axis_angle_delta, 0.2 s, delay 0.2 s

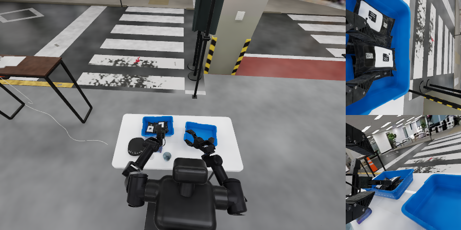R 497 -24 229, 65 66 -39, -50 -2 -86, 84. L 647 216 69, 81 11 -58, 14 -99 0, 79. Camera -122 71 1285, 62 2 -79, 8 -100 3

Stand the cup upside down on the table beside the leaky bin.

right position: 0.0 0.0 0.0; gripper: 8.4
left position: -6.7 -0.8 6.1; rotation: -0.06 0.03 -1.00 3.3; gripper: 10.0
